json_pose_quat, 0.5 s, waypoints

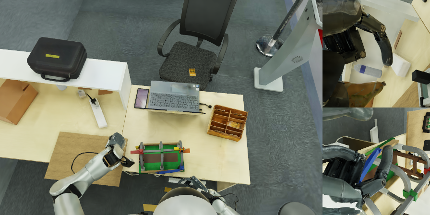R 214 -60 167, -21 97 -15, 94 25 25, 37, tips 26 106 128, 18 149 137, 2 107 74, -19 110 78, -39 109 74. L 430 314 115, 10 66 -74, -95 29 13, 27, tips 55 -113 114, 58 -146 129, 28 -105 68, 7 -114 72, -12 -119 68. Camera 74 43 1320, 46 1 -89, 5 -100 1
{"right": {"position": [0.214, -0.060, 0.167], "rotation": [0.453, -0.395, -0.646, -0.470], "gripper": 0.037, "thumb": [0.026, 0.106, 0.128], "index": [0.018, 0.149, 0.137], "middle": [0.002, 0.107, 0.074], "ring": [-0.019, 0.110, 0.078], "little": [-0.039, 0.109, 0.074]}, "left": {"position": [0.430, 0.314, 0.115], "rotation": [0.249, -0.537, 0.764, 0.258], "gripper": 0.027, "thumb": [0.055, -0.113, 0.114], "index": [0.058, -0.146, 0.129], "middle": [0.028, -0.105, 0.068], "ring": [0.007, -0.114, 0.072], "little": [-0.012, -0.119, 0.068]}}

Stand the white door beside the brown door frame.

{"right": {"rotation": [0.452, -0.396, -0.646, -0.470], "gripper": 0.040, "thumb": [0.026, 0.107, 0.127], "index": [0.018, 0.149, 0.136]}, "left": {"position": [0.479, 0.327, 0.053], "rotation": [0.260, -0.535, 0.751, 0.286], "gripper": 0.031}}
